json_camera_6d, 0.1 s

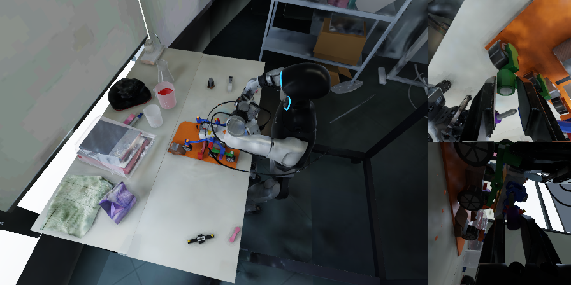R 98 -136 1052, -46 71 -53, 26 -46 -85, 14. L 123 -67 1013, -12 36 93, -87 42 -27, 18. Camera 902, 0 -53 -85
{"right": {"position": [0.098, -0.136, 1.052], "rotation": [0.848, 0.530, -0.027, 0.263, -0.464, -0.846], "gripper": 0.014}, "left": {"position": [0.123, -0.067, 1.013], "rotation": [0.487, 0.833, -0.263, -0.866, 0.420, -0.273], "gripper": 0.018}}

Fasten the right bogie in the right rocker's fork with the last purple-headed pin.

{"right": {"position": [0.096, -0.138, 1.049], "rotation": [0.843, 0.537, -0.029, 0.269, -0.468, -0.842], "gripper": 0.000}, "left": {"position": [0.121, -0.070, 1.013], "rotation": [0.488, 0.835, -0.255, -0.864, 0.421, -0.276], "gripper": 0.000}}
